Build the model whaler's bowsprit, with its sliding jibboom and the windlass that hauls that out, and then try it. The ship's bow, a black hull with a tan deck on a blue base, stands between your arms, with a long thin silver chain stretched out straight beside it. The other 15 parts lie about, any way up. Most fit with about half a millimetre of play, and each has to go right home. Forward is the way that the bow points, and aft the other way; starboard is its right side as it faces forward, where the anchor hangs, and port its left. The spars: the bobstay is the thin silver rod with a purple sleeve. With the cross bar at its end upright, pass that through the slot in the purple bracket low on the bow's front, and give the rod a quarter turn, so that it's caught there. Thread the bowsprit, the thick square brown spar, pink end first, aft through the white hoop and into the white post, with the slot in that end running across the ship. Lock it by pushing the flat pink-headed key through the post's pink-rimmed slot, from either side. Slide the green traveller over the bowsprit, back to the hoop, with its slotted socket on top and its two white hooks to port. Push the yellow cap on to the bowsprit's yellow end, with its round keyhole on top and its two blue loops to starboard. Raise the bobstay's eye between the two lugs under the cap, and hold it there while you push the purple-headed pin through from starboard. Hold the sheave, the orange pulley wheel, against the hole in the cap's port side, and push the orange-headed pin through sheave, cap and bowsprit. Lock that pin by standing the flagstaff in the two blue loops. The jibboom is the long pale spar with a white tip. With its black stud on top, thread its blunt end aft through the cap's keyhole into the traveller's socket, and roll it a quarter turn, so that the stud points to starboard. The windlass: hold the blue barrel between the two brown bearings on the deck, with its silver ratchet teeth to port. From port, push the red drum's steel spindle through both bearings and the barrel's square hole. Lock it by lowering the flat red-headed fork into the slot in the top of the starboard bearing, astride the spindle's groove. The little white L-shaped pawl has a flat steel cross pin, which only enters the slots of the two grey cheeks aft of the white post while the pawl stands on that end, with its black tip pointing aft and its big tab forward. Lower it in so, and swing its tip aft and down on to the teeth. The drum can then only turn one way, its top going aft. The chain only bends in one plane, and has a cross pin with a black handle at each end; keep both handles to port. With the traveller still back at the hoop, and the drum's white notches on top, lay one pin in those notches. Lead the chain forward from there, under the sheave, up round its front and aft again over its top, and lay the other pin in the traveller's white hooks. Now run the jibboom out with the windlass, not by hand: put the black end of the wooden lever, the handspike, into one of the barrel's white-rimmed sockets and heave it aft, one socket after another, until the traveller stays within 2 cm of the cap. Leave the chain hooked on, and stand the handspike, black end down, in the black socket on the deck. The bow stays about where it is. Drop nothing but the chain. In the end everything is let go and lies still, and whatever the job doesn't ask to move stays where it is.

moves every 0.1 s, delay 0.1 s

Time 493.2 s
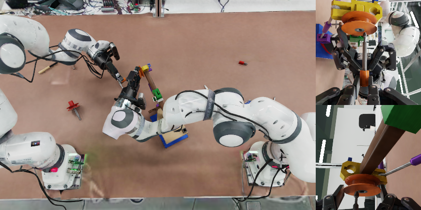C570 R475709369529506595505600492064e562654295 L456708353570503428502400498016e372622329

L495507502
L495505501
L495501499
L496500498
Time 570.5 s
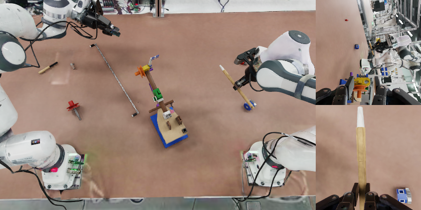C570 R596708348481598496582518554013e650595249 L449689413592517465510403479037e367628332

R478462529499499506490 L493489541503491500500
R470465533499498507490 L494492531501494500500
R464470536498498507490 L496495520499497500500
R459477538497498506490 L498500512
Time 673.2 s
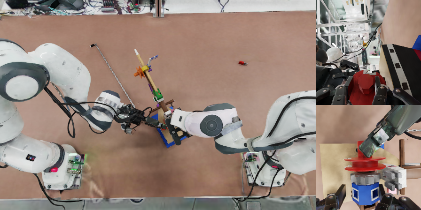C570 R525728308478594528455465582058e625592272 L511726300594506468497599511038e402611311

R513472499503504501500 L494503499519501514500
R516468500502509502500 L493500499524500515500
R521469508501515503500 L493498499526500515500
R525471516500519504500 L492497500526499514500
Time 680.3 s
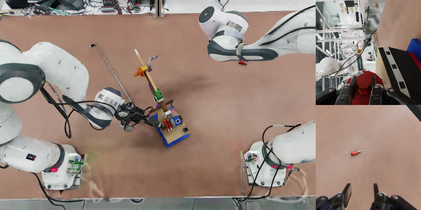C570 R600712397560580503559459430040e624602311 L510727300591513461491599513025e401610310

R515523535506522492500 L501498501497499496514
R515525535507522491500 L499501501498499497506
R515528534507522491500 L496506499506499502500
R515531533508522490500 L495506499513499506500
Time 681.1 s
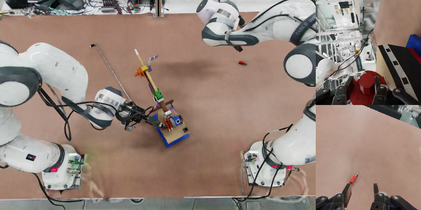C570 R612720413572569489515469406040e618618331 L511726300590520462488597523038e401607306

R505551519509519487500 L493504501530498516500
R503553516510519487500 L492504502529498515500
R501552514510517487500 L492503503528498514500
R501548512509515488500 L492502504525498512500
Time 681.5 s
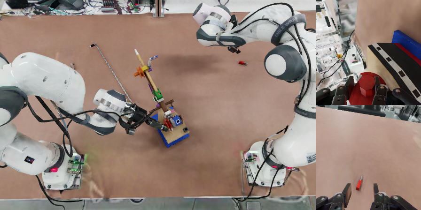C570 R615730418577561482492481402040e613632339 L512727299586541469475586544038e401600293

R500542510507513490500 L492502504522499510500
R499532507504508494500 L492501504516499507500
R499528506503507495500 L492501503514500506500
R499525504502506496500 L493501503513500506500
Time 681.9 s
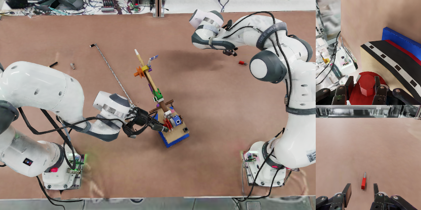C570 R615739420580555478479492403040e608644344 L511728300582552477467576556038e401598286

R499524502502506496500 L493501503514500506500
R498525501502505496500 L493501504513499506500
R498526500501505497500 L493500504513499505500
R498526500501505497500 L493500504512499505500
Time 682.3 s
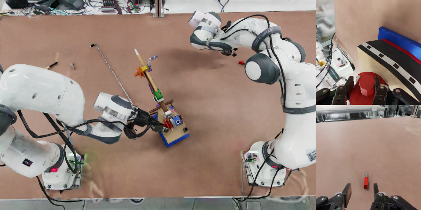C570 R616741421581553476473497404040e607650345 L512728300580556481465571561038e401597285

R498526500501505497500 L493500504512500505500
R498525499501504498500 L493500504511500505500
R497523498499503499500 L493499504510500504500
R497520497 L493499504508500503500
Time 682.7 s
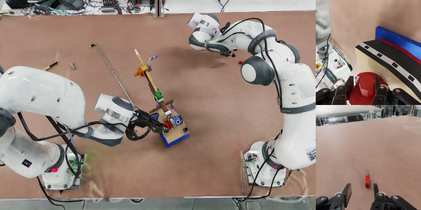C570 R616744422582551475470501405040e606655346 L512728300579559483463567564038e401597284

R497517497 L493499504508500503500
R497516497 L493499504507500503500
R497516496 L493499504507500503500
R498515497 L493499504507500503500
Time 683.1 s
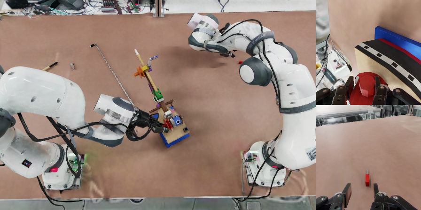C570 R616745422582551474469502405040e605657346 L512728300579560484463566565038e401597284

R498511498 L493499504507500503500
R499505499 L493499504507500503500
L493499504507500502500
R500497501 L493499504507500502500
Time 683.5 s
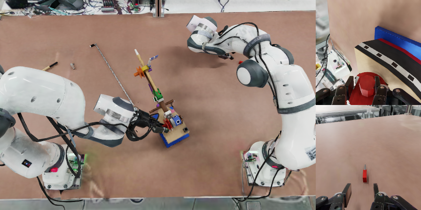C570 R615750421582550472468500405040e604661347 L512728300579560484463566565038e401597284

R501496500 L493499504507500502500
R501497500 L493499504507500502500
R501499499 L493499504507500502500
R501499498 L493499504507500502500
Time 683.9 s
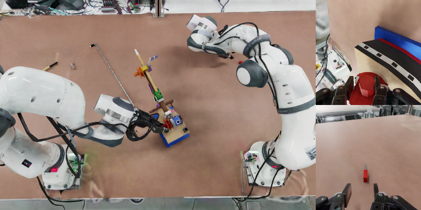C570 R615749422582551472468500405040e604661347 L512728300579560484463566565038e401597284

R501499498 L493499504507500502500
R501499499 L493499504507500502500
R501499499 L493499504507500502500
R501499499 L493499504507499502500
R501499499 L492499505509500504500
R501499499 L490499506511500506500
R501499499 L489499506513501507500
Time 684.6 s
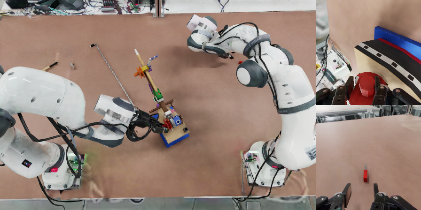C570 R615749422582551472468500405040e604661347 L512728300578560485462565566038e401597283

R501499499 L488499507514501508500
R501499498 L487499507515501508500
R501500498 L487499507515501508500
L487499506512500507500
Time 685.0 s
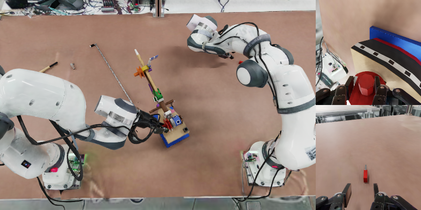C570 R615749422582550472468500405040e604661347 L511728300575565488460559570038e402597282

L488499505510500506500
L488499505508501504500
L488499504507501504500
L488499504507501503500
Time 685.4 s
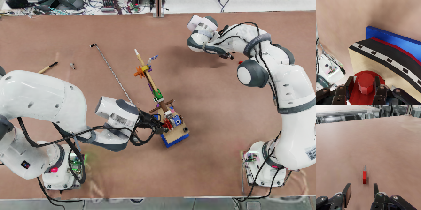C570 R616748421582550472468499405040e604660347 L511728301573568491458555572038e402597282

L488499504507501503500
L489500503506500503500
L490500502505500503500
L490501501504500503500
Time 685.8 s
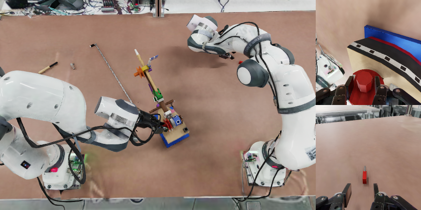C570 R616748421582550472468499405040e604660347 L510728302573568493458552574038e401596281

L491501499503501502500
L492503497
L493504496
L493505496
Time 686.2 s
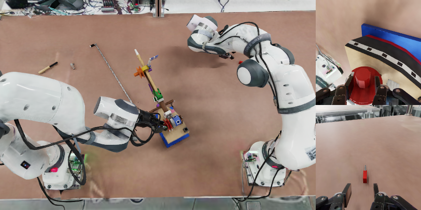C570 R616749421582550472469499405040e604660347 L510727303572569495458550576038e401596280

L493506496
L494505497
L496503498
hold
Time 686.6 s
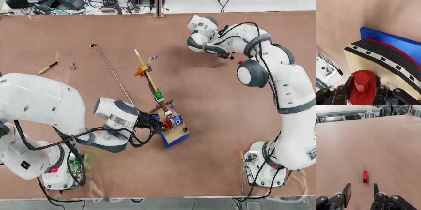C570 R616749421582551472469499405040e604660347 L508728302571570495457549576038e401596280

hold
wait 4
L503500498498500499500
L505500497497500499500
L507501496496500499500
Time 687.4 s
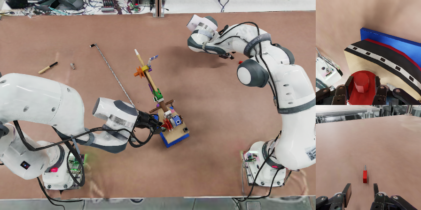C570 R616749421582550472468499405040e604660347 L508728302571570494458549576038e401596279

L507502496494500499500
L506503496495500499500
L504504498496500500500
L503505499497500501500
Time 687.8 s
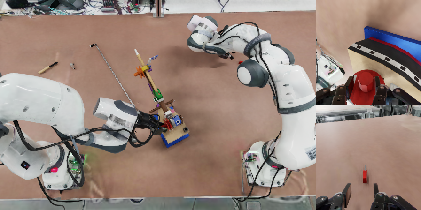C570 R616749421582551472468499405040e604660347 L509727301573568493458552575038e401596279

L502505499497500501500
L502505499497500501500
L502505499497500501500
L502505499
L502505499
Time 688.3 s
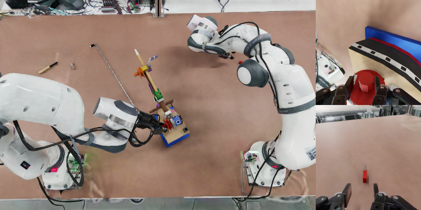C570 R616749421582551472468499405040e604660347 L510727301573568492458553574038e401596280

L502505499
L502504500
L502503501
L503501502
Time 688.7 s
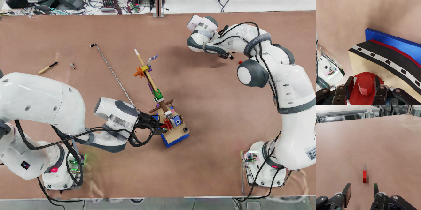C570 R616749421582551472468499405040e604660347 L509728300572569491458554573038e401596280

L503499502
L503498501
L501498500
hold
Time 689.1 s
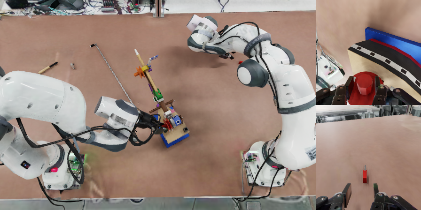C570 R616749421582551472468499405040e604660347 L510728301572568491458554573038e402597281

hold
hold
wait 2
L498500500501500501463
L498500500501500501463
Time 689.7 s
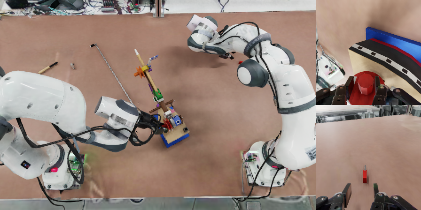C570 R616749421582551472468499405040e604660347 L510728300573568491458554573037e402597281

L499500500501500501464
L500500499500500500475
L500500499500500500475
L500500499500500500475
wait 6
L500499499496500498490
L500499498492500495490
L501499498488500493490
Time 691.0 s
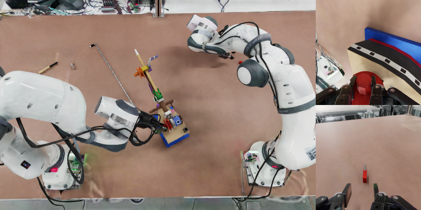C570 R616749421582551472468499405040e604660347 L510728301572568491458554573026e402597281

L501499498485500491490
L501498498483500491490
L501498498482500491490
L501498498483500491490
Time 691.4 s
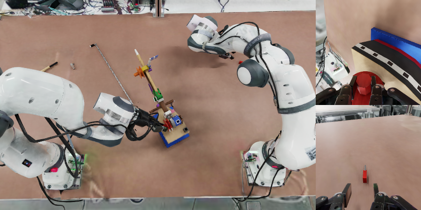C570 R616749421582551472468499405040e604660347 L510728300577562483462565566026e401597283

L501498498483500490490
L502498498483500490490
L502498499483500491490
L502498499483500491490
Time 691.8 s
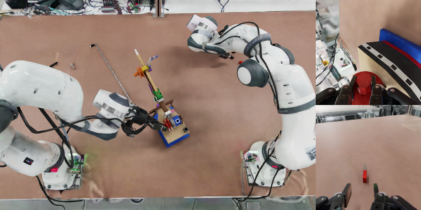C570 R616749421582551472468499405040e604660347 L510728300582552475468577555026e400598288

L502498499483500491490
L502498499483500491490
L502498499482500490490
L502498499482500490490
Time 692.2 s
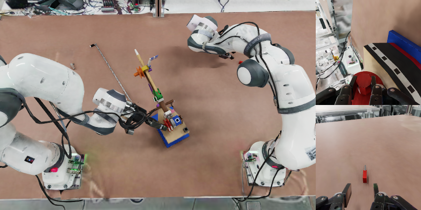C570 R616749421582551472468499405040e604660347 L510728300585541468475586544026e400600294

L502498499482500490490
L502498499482500491490
L502498499482500491490
L502498499482501491490
